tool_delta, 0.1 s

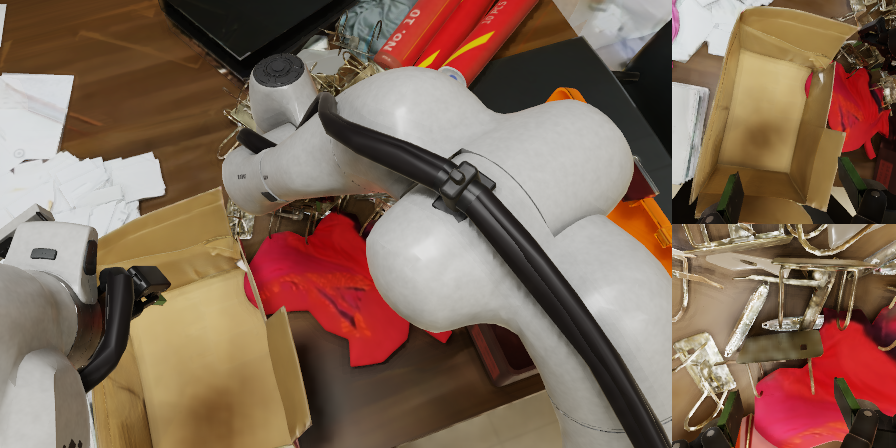R -73 956 545, 1 100 -1, 97 -1 -24, 85. L -236 668 221, 4 95 32, 74 -24 63, 88. Camera 1049, 0 89 46, 100 0 0

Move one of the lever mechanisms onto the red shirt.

R501498508500500500501 L500500500500500500499
